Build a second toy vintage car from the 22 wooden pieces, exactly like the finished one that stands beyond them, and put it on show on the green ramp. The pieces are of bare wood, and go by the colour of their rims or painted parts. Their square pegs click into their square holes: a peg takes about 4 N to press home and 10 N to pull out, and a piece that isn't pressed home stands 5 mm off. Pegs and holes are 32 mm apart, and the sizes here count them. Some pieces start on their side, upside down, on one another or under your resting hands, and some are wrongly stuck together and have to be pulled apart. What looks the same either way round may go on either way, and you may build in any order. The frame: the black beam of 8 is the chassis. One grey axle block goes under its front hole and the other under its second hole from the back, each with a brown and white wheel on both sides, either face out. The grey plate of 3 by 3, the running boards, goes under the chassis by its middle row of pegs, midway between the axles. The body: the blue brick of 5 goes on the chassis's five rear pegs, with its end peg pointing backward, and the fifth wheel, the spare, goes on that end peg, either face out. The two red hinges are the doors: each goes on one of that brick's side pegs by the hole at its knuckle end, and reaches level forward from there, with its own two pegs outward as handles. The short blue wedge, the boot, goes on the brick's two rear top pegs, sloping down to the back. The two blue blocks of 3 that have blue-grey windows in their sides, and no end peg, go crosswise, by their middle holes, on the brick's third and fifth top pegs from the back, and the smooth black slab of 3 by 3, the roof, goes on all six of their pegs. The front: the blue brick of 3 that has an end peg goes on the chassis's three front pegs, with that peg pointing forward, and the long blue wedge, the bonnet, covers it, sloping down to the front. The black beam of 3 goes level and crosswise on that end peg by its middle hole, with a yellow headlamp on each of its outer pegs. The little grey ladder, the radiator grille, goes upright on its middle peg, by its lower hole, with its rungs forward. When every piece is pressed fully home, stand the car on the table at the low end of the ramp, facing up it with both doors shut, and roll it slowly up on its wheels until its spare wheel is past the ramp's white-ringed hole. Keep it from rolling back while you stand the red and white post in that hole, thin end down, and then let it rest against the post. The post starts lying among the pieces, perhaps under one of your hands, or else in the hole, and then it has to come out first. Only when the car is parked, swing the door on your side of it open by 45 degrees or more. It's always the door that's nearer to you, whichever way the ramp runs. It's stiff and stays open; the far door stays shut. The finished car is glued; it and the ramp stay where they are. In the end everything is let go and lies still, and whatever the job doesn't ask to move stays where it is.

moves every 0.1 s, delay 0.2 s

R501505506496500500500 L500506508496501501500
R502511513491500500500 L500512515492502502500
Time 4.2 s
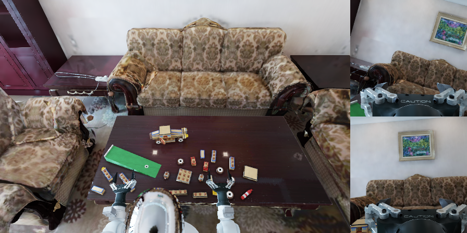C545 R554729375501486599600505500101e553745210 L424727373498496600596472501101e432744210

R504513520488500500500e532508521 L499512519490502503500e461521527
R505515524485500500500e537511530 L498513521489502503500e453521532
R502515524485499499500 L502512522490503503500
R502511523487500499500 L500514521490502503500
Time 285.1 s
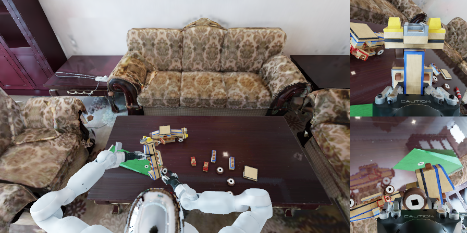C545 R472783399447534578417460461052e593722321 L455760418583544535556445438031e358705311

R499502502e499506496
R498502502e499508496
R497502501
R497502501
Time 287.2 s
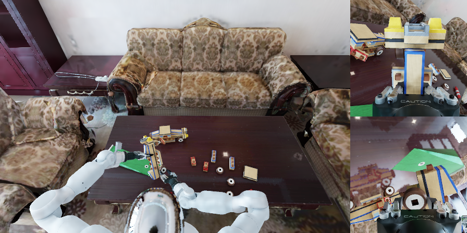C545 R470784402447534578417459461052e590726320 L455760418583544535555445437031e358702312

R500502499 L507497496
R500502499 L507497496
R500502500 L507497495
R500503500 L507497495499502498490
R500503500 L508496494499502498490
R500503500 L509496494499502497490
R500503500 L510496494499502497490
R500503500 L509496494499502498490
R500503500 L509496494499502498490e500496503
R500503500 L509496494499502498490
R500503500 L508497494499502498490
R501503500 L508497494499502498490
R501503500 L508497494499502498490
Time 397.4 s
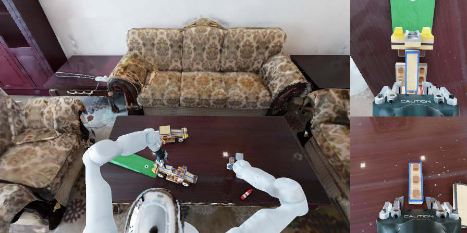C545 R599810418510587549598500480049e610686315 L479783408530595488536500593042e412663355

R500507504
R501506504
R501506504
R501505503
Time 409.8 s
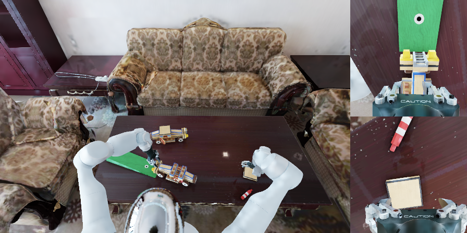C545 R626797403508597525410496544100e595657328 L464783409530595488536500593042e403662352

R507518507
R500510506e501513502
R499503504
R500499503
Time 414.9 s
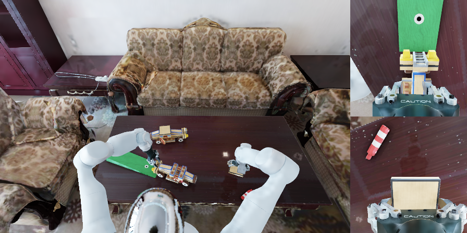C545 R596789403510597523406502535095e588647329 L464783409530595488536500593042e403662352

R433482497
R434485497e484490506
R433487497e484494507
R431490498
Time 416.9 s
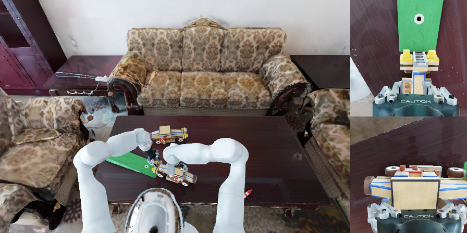C545 R497782399509597523406501534095e554654349 L464783409530595488536500593042e403662352

R501499502
hold
hold
R501501502500502500490
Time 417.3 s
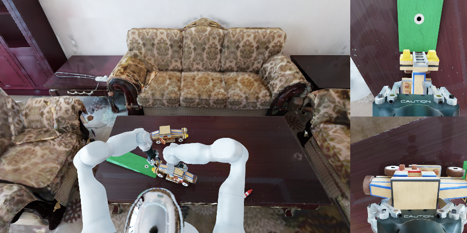C545 R497782400509597523406500534095e554654349 L464783409530595488536500593042e403662352

R502501503
R501501502
Re504507501
Re504507501
hold
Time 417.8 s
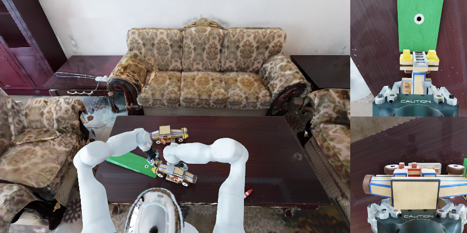C545 R498782401509597523407500536095e554655350 L464783409530595488536500593042e403662352

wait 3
R500501499
R499501499500500499490
R499502499
R500504499e507514502
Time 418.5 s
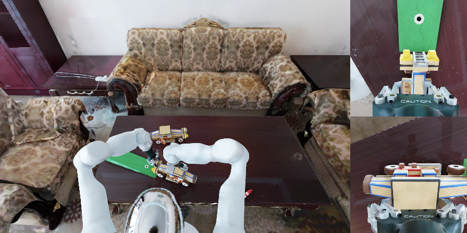C545 R498782401509597523407501536095e555657350 L464783409530595488536500593042e403662352

R501504499e511517502
R499504498
R498503499
R499503500
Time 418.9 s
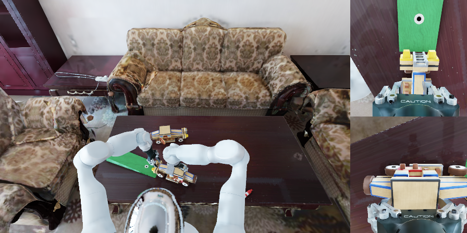C545 R498783400510597523407501536095e557660350 L464783409530595488536500593042e403662352

R500503499e505509501
Re505508501
hold
hold
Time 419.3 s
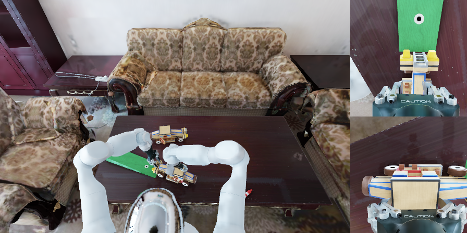C545 R498784400510597523407501536095e558662351 L464783409530595488536500593042e403662352

hold
hold
R500501500
R500501500
R500502499e505510501
Re505510501
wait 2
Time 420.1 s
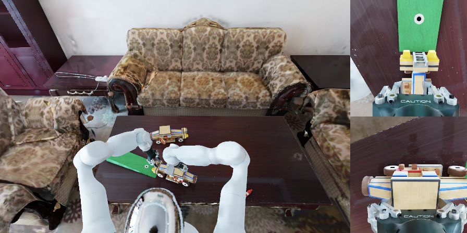C545 R498784400510597523407501536095e559664351 L464783409530595488536500593042e403662352

hold
R500500500
hold
R500499500500500500514
R500499500500500500506
R500500500500500500505
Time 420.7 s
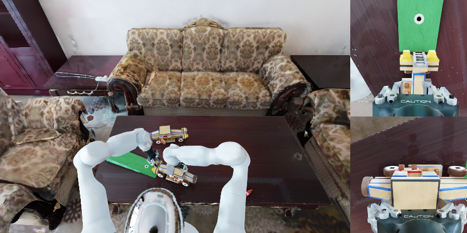C545 R498784400510597523407501536095e560665351 L464783409530595488536500593042e403662352

hold
hold
hold
hold
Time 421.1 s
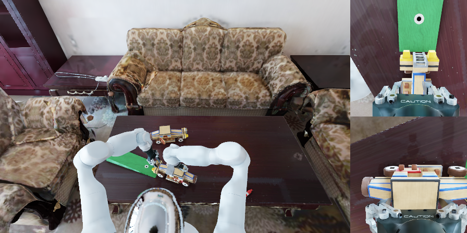C545 R498784400510597523407501536100e560665351 L464783409530595488536500593042e403662352

R499490498
R498480496499500500500
R498480500490500504500e513505497
R500487503483501508500e513516499
R503494509485503508500
R502496508489502505500
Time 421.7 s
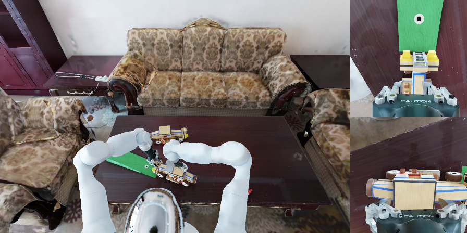C545 R497778398507599512406502535100e562665350 L464783409530595488536500593043e403662352

R501499505495501502500
R500500504
hold
hold
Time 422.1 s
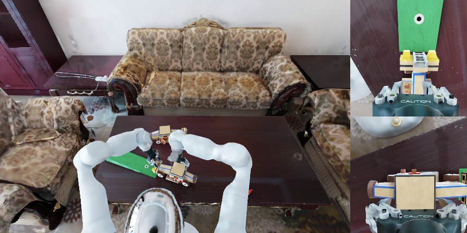C545 R498777400501600499407501537100e564669350 L464783409530595488536500593043e403662352

R498503500500499501460
R498505499499499501460
R499506500499500500466
R500505501500500500485
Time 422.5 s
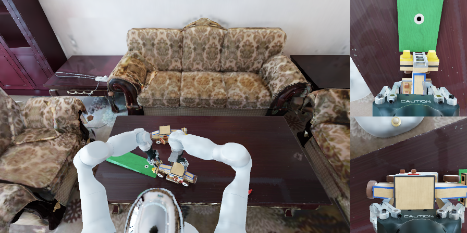C545 R498778400500600499407501536080e563669350 L464783409530595488536500593043e403662352

R500503500500500500495
R500502500
hold
hold
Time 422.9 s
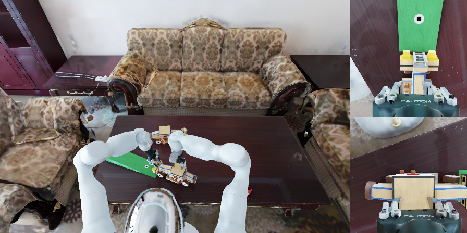C545 R497779400500600498407501536056e563670351 L464783409530595488536500593043e403662352

hold
R501504499
R501506497
R501505498
R501504498
R502506498499500499500
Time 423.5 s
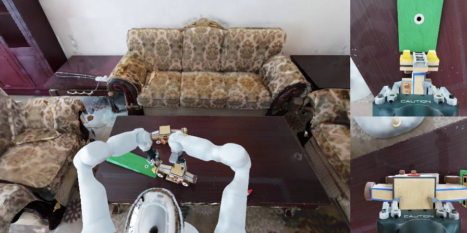C545 R497780399500600498407501536056e563671351 L464783409530595488536500593043e403662352

R502508497
R502509497
R503509496
R503508496
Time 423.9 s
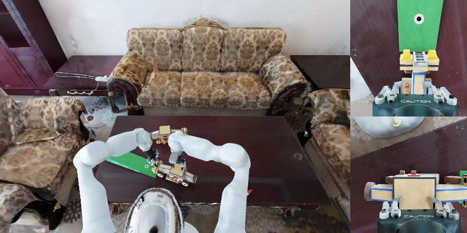C545 R497781400500600498407501536056e562671351 L464783409530595488536500593043e403662352

R503508497
R503508497
R503508496
R503508496
R503508497
R503508497
R503509495
R504511494
R504512494498500499500
R504512493
R504511493
R504511494
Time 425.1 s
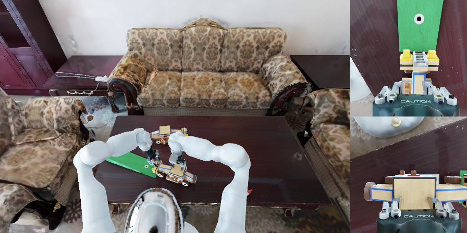C545 R497781400500600498407501536056e563671351 L464783409530595488536500593043e403662352

R504511494
R504511493
R504510493
R504510494
R504510494
R504510494
R504512492
R505513491
R505513491
R505513491497500499500
R505512491497499499500
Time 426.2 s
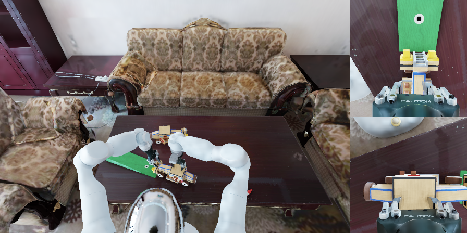C545 R497782399500600499407501536056e563671351 L464783409530595488536500593043e403662352

R500500500500500500500
R500500500500500500500
R500499501
R500498501
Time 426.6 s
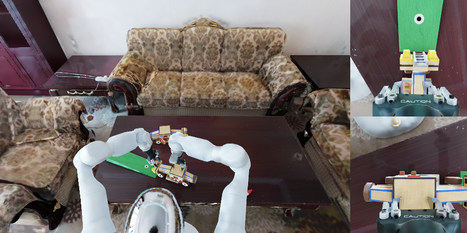C545 R497782399500600498407500536056e563672351 L464783409530595488536500593043e403662352

hold
hold
hold
R501502498
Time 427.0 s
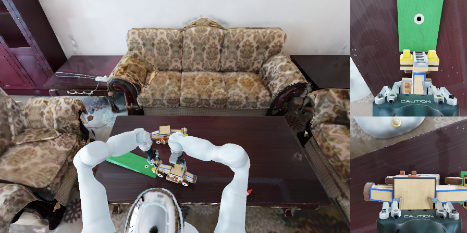C545 R497782399500600498407501536056e562672351 L464783409530595488536500593043e403662352

R501505497
R502506496499500499500
R502506496
R502508495
R503511494498500499500
R503511494
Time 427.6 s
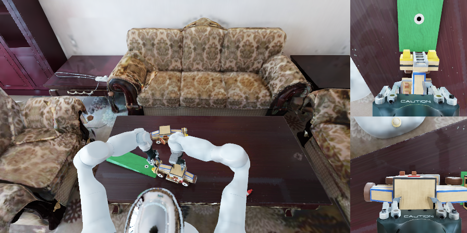C545 R497782399500600498407501535056e562672351 L464783409530595488536500593043e403662352

R503510494
R504510493
R504510493
R504510494
R504510494
R504510493
R504510493
R504510493
R504511493
R505513492
R505513491
R505514490
R505514490497500499500
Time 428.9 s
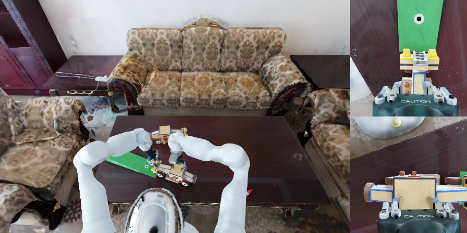C545 R497782399500600498407501536056e562672351 L464783409530595488536500593043e403662352

R505513491497500499500
R506513491
R505514491
R505514491
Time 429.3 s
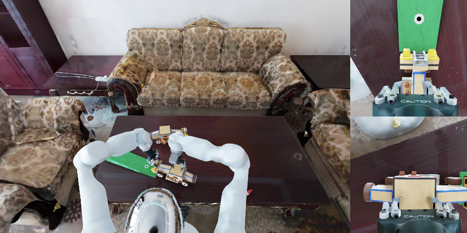C545 R496782399500600498407500536056e562672351 L464783409530595488536500593043e403662352

R506513491
R506513491
R505514491
R505514490
R506514490497500498500
R506515490497500498500
R506515490
R506515489
R506515489
R507515490
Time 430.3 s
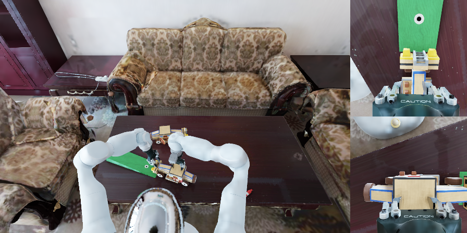C545 R496782399500600497407501536056e562671351 L464783409530595488536500593043e403662352

R507515490
R506515489
R506515489
R507515490
R507515490
R503507495499500499500
R500499501500500500500
hold
R501502499
R501502499
R502502499
R501502499
R501490499
R501479499
R506474499501495499500
R511475499502491498500
R530485490503480495482
R546493484504471493482
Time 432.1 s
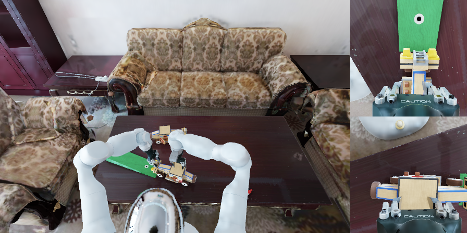C545 R499775398502600497405503531056e564668350 L464783409530595488536500593043e403662352

R554498477502468491487
R553498475502466490500e534484478
R547498478501469491500
R543498479499473492500
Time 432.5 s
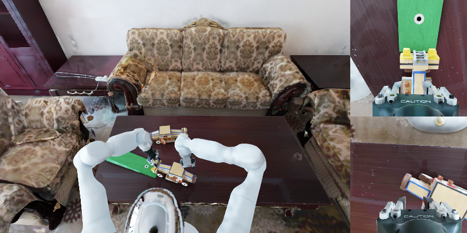C545 R519773392514599505402514490038e575661344 L464783409530595488536500593043e403662352

R533498483499479493500
R528497486500483494500
R537495487500478491500
R548496483498474488500e473446483
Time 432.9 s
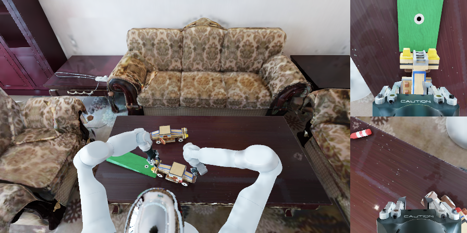C545 R535774385522597511414524455038e581650336 L464783409530595488536500593043e403662352

R555496478496471486500e479456482
R558497476495470485500
R557500474494470484500
R554503473493470484500e490482490
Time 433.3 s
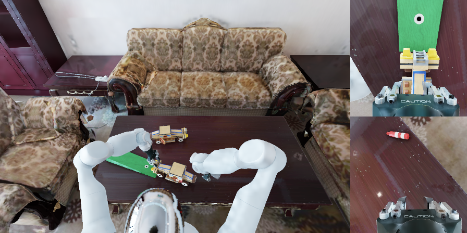C545 R555773379533592520445536425038e572632330 L464783409530595488536500593043e403662352

R547511476492473485500e473487504
R543517479492476484500
R532521483493481487500
R522523486494485490500e470515525
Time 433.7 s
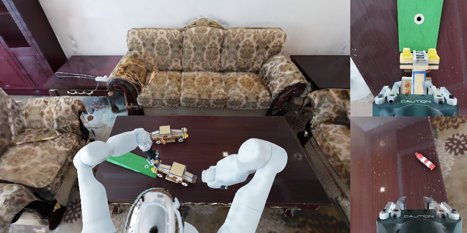C545 R577775371544585529491536407038e567627329 L464783409530595488536500593043e403662352

R525529488493481487500e465529533
R533536486490476483500
R536541482488477481500
R535541485488478481500
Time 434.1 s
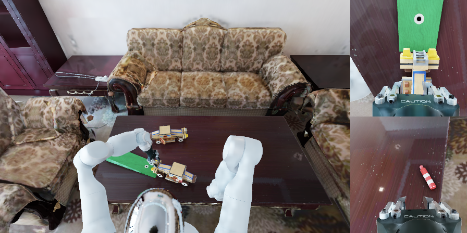C545 R588786366551579534525525406038e556637340 L464783409530595488536500593043e403662352

R527534490491483486500e493553520
R522526495494489491500e503540511
R516519502498495496500
R513515506
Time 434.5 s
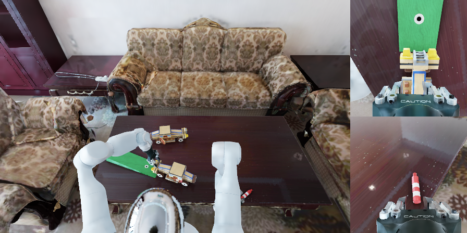C545 R601801361558572539554502416038e550659352 L464783409530595488536500593043e403662352

R507507507
R502502503
hold
hold
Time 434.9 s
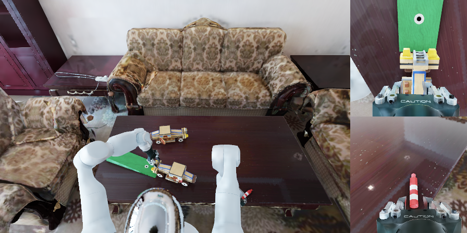C545 R606806362559570540556500417038e551666353 L464783409530595488536500593043e403662352

R504507504
R508513508
R507509506
R506507505e514504498
R506508505e517505497
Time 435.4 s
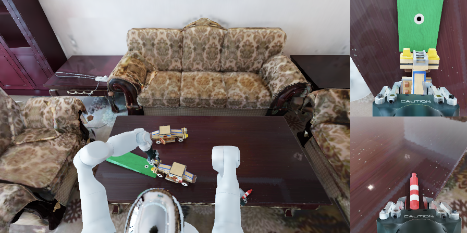C545 R607809364558571540556500417038e552668353 L464783409530595488536500593043e403662352

R506508506
R503507506
R503506504
R503505503
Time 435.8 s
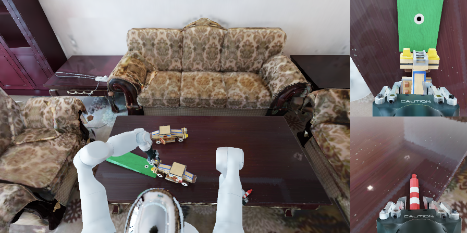C545 R610812366559570540556500417038e556671353 L464783409530595488536500593043e403662352

R504505503e511503498
R505506503e513503497
R503504503
R499501503500501500462
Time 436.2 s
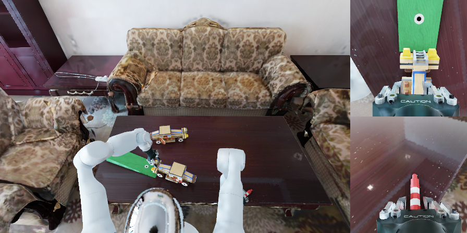C545 R612814367558571540556500417038e558672353 L464783409530595488536500593043e403662352

R499500501500501500462
R498500501500500501475
R498500502500500501481
R498500502500500501481
